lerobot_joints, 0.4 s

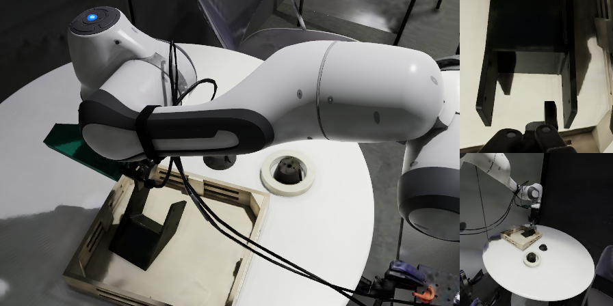R joints 10 36 -19 -75 13 110 95, 728 -34 129, 1 1 -100, 97 -24 1, 41. Camera 385 450 884, 19 -61 -77, -95 -30 0
{"j1.pos": 10.3, "j2.pos": 36.0, "j3.pos": -18.7, "j4.pos": -74.9, "j5.pos": 12.7, "j6.pos": 109.9, "j7.pos": 95.3, "grip.pos": 48}

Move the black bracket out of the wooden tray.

{"j1.pos": 10.4, "j2.pos": 37.9, "j3.pos": -18.8, "j4.pos": -72.6, "j5.pos": 12.2, "j6.pos": 108.3, "j7.pos": 95.3, "grip.pos": 48}
